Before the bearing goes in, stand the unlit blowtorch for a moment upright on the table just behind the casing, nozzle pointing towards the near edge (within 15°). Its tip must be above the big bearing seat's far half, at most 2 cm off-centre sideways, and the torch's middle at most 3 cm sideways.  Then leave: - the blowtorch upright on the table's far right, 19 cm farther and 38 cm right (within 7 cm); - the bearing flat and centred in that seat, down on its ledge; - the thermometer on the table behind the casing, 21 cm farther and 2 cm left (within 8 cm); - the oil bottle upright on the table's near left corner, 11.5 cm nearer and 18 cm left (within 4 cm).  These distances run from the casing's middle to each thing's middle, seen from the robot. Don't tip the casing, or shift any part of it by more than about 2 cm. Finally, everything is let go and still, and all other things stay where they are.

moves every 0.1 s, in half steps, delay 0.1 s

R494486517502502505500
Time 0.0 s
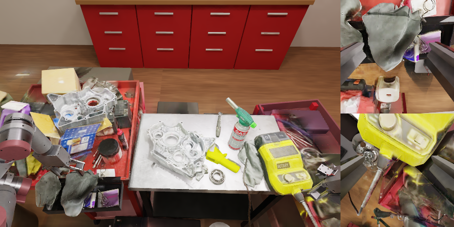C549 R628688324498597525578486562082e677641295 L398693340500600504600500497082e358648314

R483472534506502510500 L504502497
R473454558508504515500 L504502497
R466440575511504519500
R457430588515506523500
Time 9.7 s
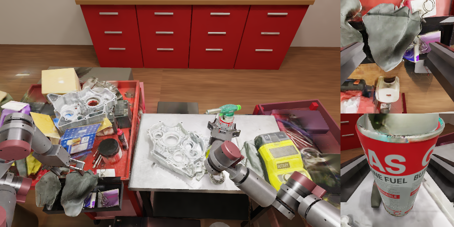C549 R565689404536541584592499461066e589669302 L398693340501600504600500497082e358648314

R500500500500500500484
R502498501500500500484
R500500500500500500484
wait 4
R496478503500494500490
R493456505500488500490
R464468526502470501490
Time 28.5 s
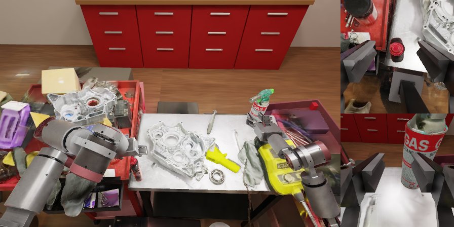C549 R594683409499542591600494503024e633681291 L461671349495593537599499514058e413616338

R385528513497452489476
R389534519497448489495
R389538524495446488500e532462548
R396538528495446488500
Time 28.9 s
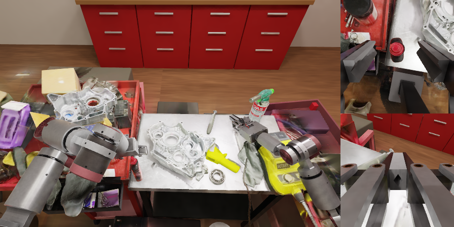C549 R571691412472547584591486538000e636677295 L461671349495593537599499514058e413616338

R397534530497444489500
R411526529495454493500
R423524523494464495500
R440512516496474498500
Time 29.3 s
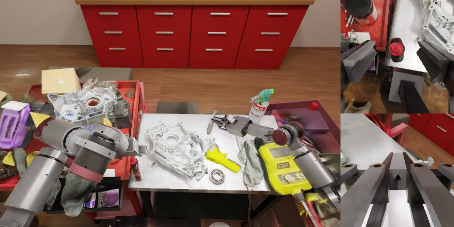C549 R550701418446554564566479573000e635668308 L461671349495593537599499514058e413616338

R458506512497482501500
R479502505498490499500
R491496500
Re490504497
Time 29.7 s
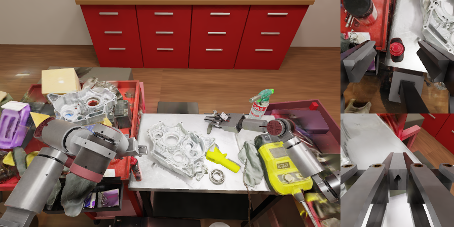C549 R545702419441555559560480578000e629664312 L461671349495593537599499514058e413616338

Re493506496
hold
hold
hold
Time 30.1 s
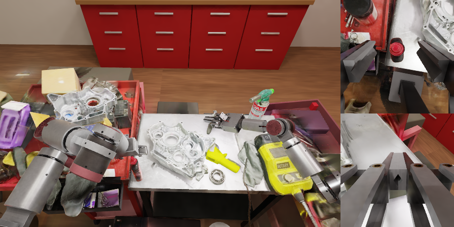C549 R544702419441555559559480578000e629665312 L461671349495593537599499514058e413616338

hold
hold
hold
hold
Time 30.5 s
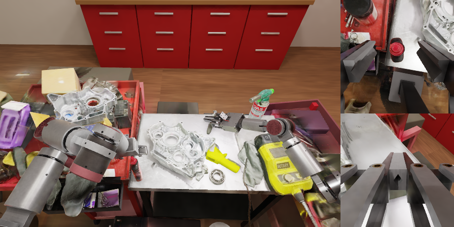C549 R544701419441555559560481578000e628665312 L461671349495593537599499514058e413616338

R500504500
R500506500
R500504500
R500504500
R500504500
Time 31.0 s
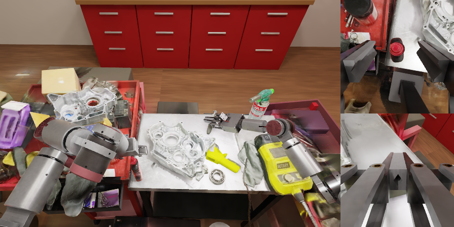C549 R544703419441555559559480578000e628665312 L461671349495593537599499514058e413616338

R500504500e488510492
R500506500e486510493
R498508499
R498506499
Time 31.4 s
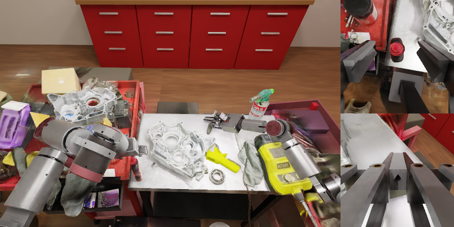C549 R544704419441555559559480578000e626666311 L461671349495593537599499514058e413616338

R500504500
R500504500
R500504500
R500506500
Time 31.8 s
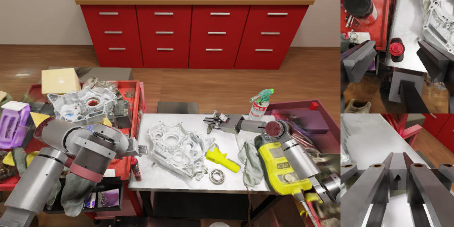C549 R544705419441555559559480578000e626667311 L461671349495593537599499514058e413616338

R500506500e488508492
R500504500e488508492
R497506496
R498506499
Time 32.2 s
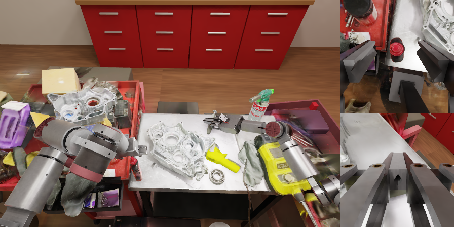C549 R544705419441555559559481578000e625667310 L461671349495593537599499514058e413616338

R500506500
R500504500
R500504500
R500506500
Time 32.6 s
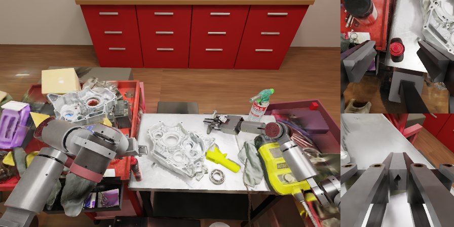C549 R544706419441556559559480578000e624668310 L461671349495593537599499514058e413616338

R500506500
R500504500
R500504500e490506493
R500504500e488508492
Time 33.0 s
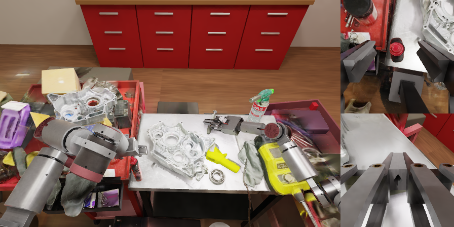C549 R545707420441555559559480578000e624668309 L461671349495593537599499514058e413616338

R498506499
R500506500
R500504500
R500504500
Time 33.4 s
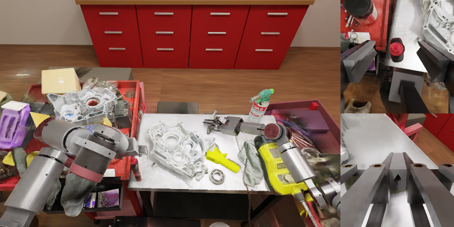C549 R545708419441556559559480578000e622669309 L461671349495593537599499514058e413616338

R500504500
R500504500
R500504500
R500504500
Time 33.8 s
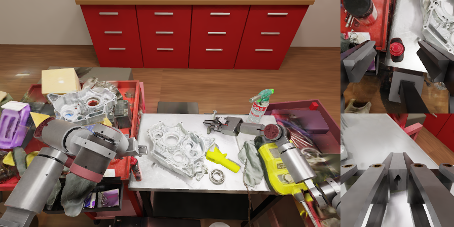C549 R545709419441556559559480578000e622669309 L461671349495593537599499514058e413616338

R500504500
R498506499
R500504500
R500504500
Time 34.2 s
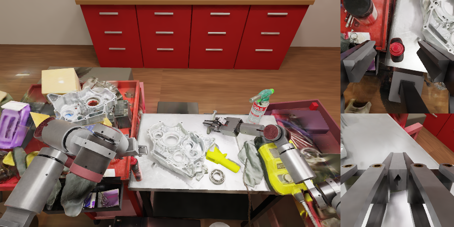C549 R544710419441555559559480578000e622669308 L461671349495593537599499514058e413616338

R500506500e490506493
R500500500
R500500500
hold
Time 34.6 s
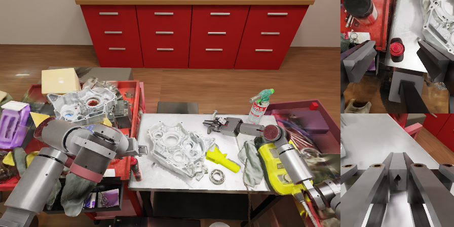C549 R544710419441555559559481578000e621670308 L461671349495593537599499514058e413616338

hold
R503500499
R503500499
R508498497
R512498495
R516498495
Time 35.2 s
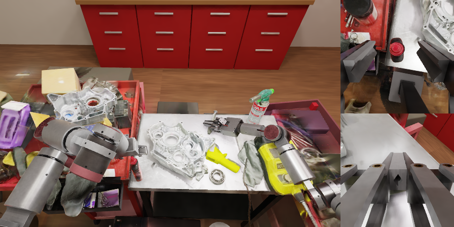C549 R545710419441555559559481578000e622670308 L461671349495593537599499514058e413616338

R519498494
R516498495
R513498496
R513496496
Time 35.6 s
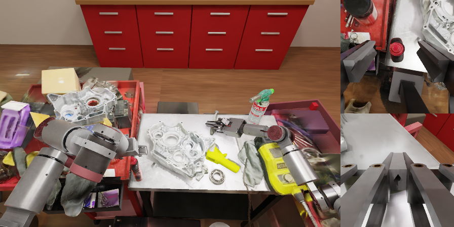C549 R548710418441555559559480578000e624671307 L461671349495593537599499514058e413616338

R514498494
R511502497
R509502496
R509498496
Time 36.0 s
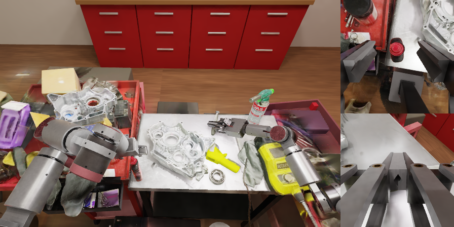C549 R550709417441555559559480578000e626671306 L461671349495593537599499514058e413616338

R511500497
R511498497
R508498497
R505500498
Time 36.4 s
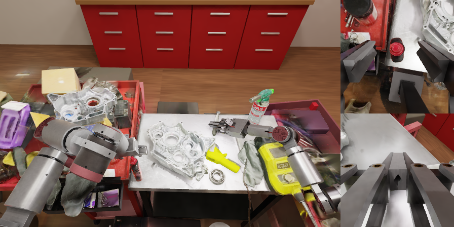C549 R552709416441555559559480578000e627672305 L461671349495593537599499514058e413616338

R505502498
R505500498
R508500497
R508500497
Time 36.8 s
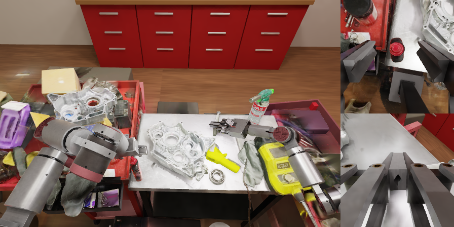C549 R553709416441555559559481578000e628672305 L461671349495593537599499514058e413616338

R505500498
R505498498
R505500498
R505502498
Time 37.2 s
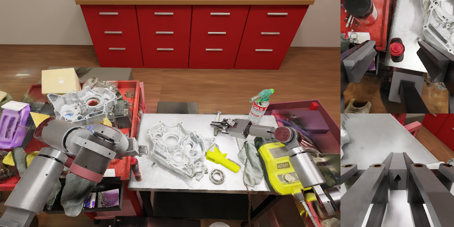C549 R554709415441555559559481578000e629672304 L461671349495593537599499514058e413616338

R505502498
R506502496
R508500497
R507500499
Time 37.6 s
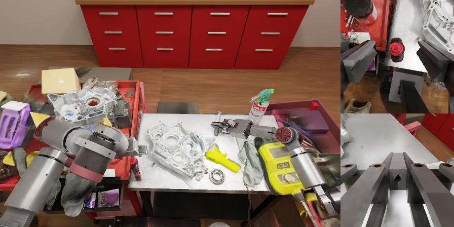C549 R554708415441555559559481578000e629672304 L461671349495593537599499514058e413616338

R505500498
hold
R503502499
hold
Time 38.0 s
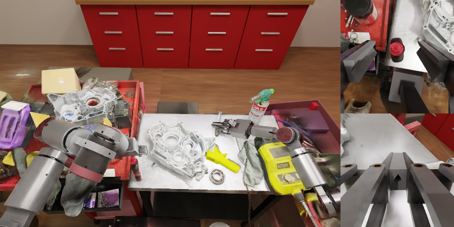C549 R555708415441555559559481578000e630672304 L461671349495593537599499514058e413616338

hold
R500500500
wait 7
R503498499
R508498497
R513498497
R515498497
R515500497
R513500497
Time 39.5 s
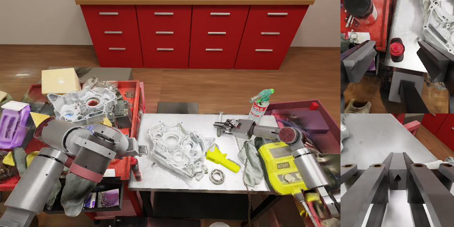C549 R558708414441556559559481578000e632672303 L461671349495593537599499514058e413616338

R511498497
R511498497
R510500498
R507500499
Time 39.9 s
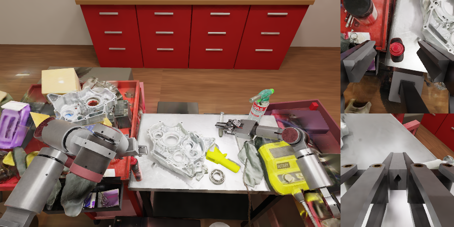C549 R560708414441556559559481578000e633673302 L461671349495593537599499514058e413616338

R507500499
R505500498
R507500499
R507500499
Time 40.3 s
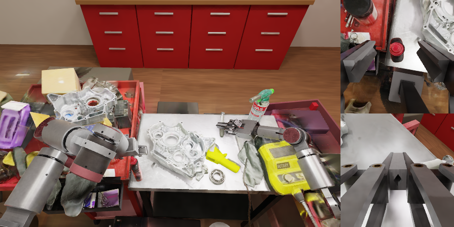C549 R561708413441555559559481578000e634673302 L461671349495593537599499514058e413616338

R505500498
R505500498
R505500498
R505500498
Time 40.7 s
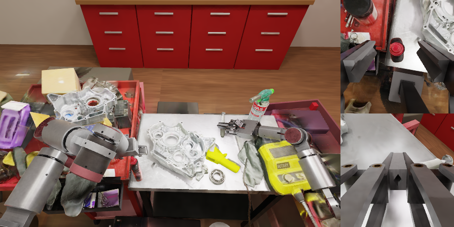C549 R562708413441555559559481578000e635673302 L461671349495593537599499514058e413616338

R504500497
R504500497
R504500500
R504500500
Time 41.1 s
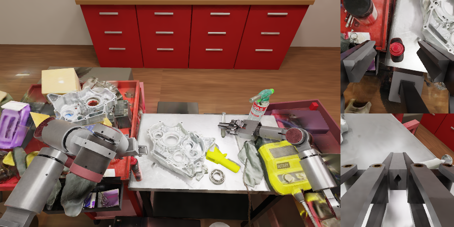C549 R563707413441555559559481578000e635673301 L461671349495593537599499514058e413616338

R505500498
R505502498
R507502499
R504500500
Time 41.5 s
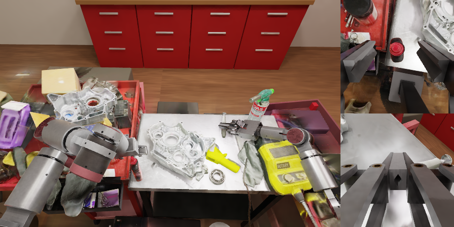C549 R564707412441555559559481578000e636673301 L461671349495593537599499514058e413616338

hold
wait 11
R500482500497510501540
R502464501495518502540
R504472502493532501537
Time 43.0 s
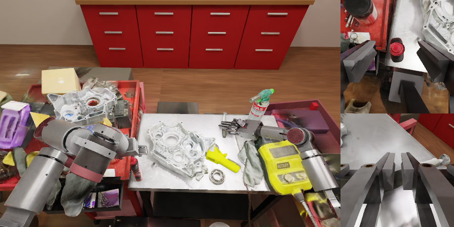C549 R564704412444556561565484574028e635673301 L461671349495593537599499514058e413616338

R506490501488544501518
R505496498489550499505
R504496500487554503500
R498496499487554503500
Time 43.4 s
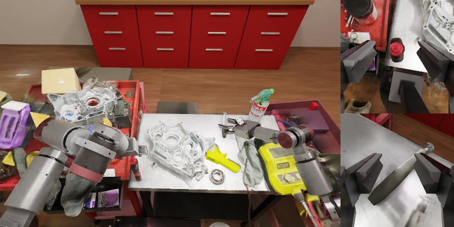C549 R568703413470562572590493544045e626674302 L461671349495593537599499514058e413616338

R496494498486556502500
R495492497486554502500
R495490497485552503500
R494488499487544503500
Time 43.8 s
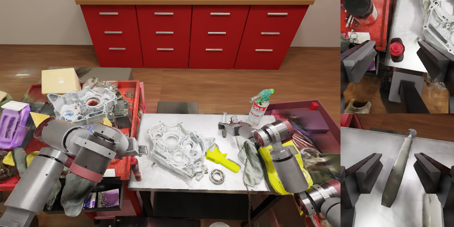C549 R569703412500571571600498502045e608670306 L461671349495593537599499514058e413616338

R493488501492538503500
R493490501495526502500
R493492501496514500500
R497494501497506501500
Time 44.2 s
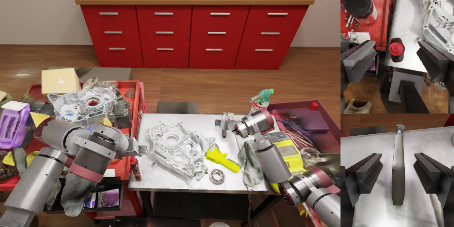C549 R569702412514574565598499481045e596663310 L461671349495593537599499514058e413616338

R497494501
hold
hold
hold
R498504499500500491490
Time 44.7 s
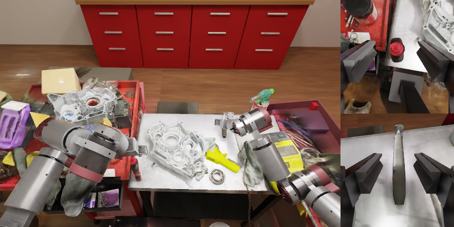C549 R569701412514575565598499480045e594661311 L461671349495593537599499514058e413616338

R498510499500500482490
R495512497499500472493
R495514497497500467500
R493508501499498472500
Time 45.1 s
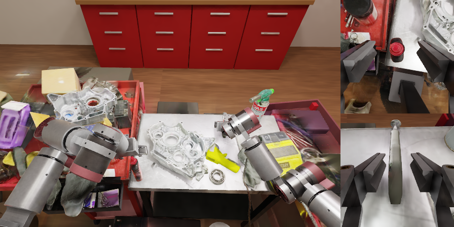C549 R570704412526573564596483480036e590658311 L461671349495593537599499514058e413616338

R492508503500498478500
R495512504499500488500
R495514504
R500518504
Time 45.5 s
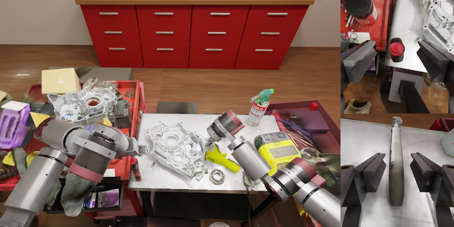C549 R569707412535569563594470481036e582653310 L461671349495593537599499514058e413616338

R503518504
R501510503501500498476
R500502500501500498476
R498500499500500500486
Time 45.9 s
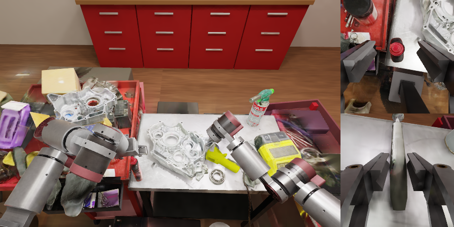C549 R569710413535569563593470481024e582654310 L461671349495593537599499514058e413616338

R500500500500500500488
R500500500500500500488
R500500500500500500488
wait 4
R497498501503500513490
R497496501504500522490
R500496500507502535490
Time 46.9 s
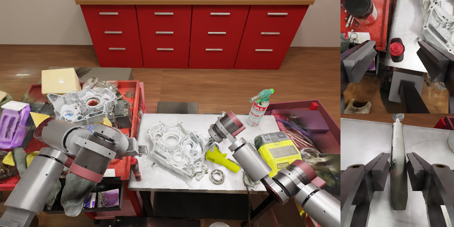C549 R568709413531570565595476481024e584656309 L461671349495593537599499514058e413616338

R496492500510504546490
R499498497511504553490
R496500498511502557490
R498504499512504560490
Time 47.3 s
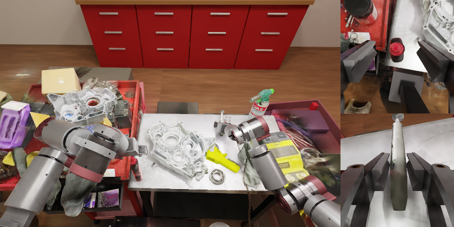C549 R565706413506571570597512479024e595668303 L461671349495593537599499514058e413616338

R496510498512504560490
R497514496508502549490
R499514497509504540490
R498512499506502528490
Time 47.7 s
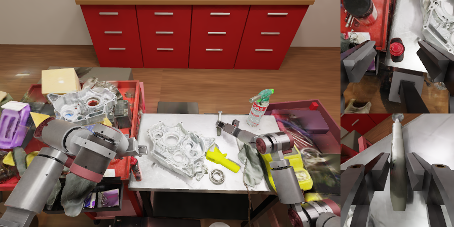C549 R563707414480562576584551480024e605679294 L461671349495593537599499514058e413616338

R499518497503500517490
R503510499501502507490
R503506499
R500500500
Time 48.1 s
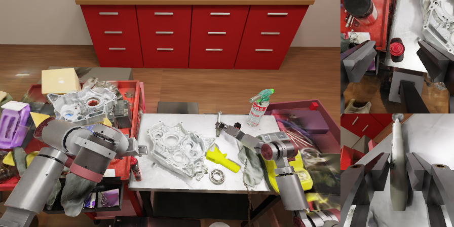C549 R563709413474557578577561481024e608682289 L461671349495593537599499514058e413616338

hold
hold
R500504500498500490490
R497506501496500482490
R495502502496498482490
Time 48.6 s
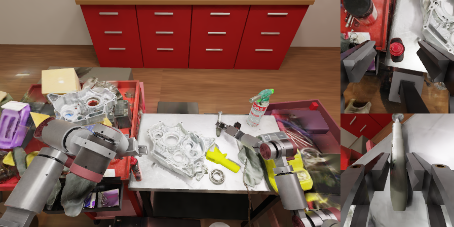C549 R563709414478560577581555480024e606681290 L461671349495593537599499514058e413616338

R496502500497500485490
R497500501499500493514
R497498501499500497512
R504490488500500500509
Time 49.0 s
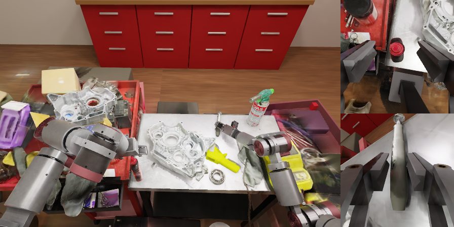C549 R562709414482562576584550479033e604679293 L461671349495593537599499514058e413616338

R506482479
R509478482497500492500
R509472491497500485500
R509464505495500479500
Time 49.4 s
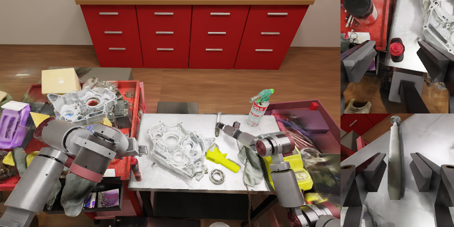C549 R564706411485564575586546478035e603679293 L461671349495593537599499514058e413616338

R509462514495500475500
R505466516497500480500
R503476513497500487500
R502488505498500495500
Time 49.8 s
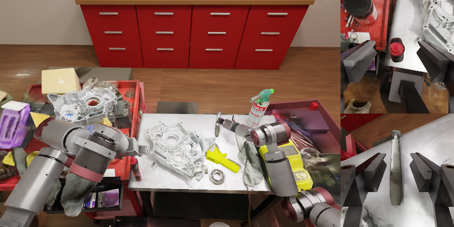C549 R566699413495568573592531477035e599672301 L461671349495593537599499514058e413616338

R499494502
hold
hold
hold
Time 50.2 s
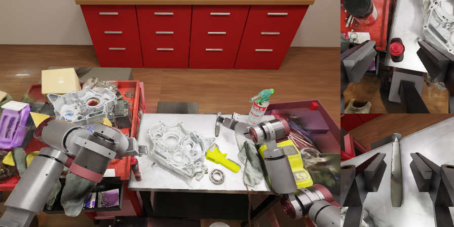C549 R566698413496569573592531477035e598671302 L461671349495593537599499514058e413616338

hold
R490506497499498488465
R482512495496500478465
R471512494493500470479
R464510495491498464500
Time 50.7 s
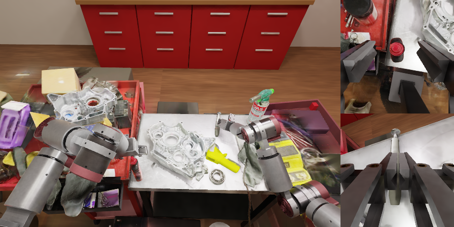C549 R563702412506571570596515476000e593667304 L461671349495593537599499514058e413616338

R468508497494498472500
R479506498497500480500
R489512499498500490500
R493514501
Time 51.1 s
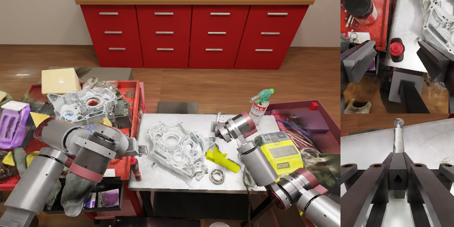C549 R559704411517572567597499476000e585661306 L461671349495593537599499514058e413616338

R507510499
R516506495
R521504495
R521504495
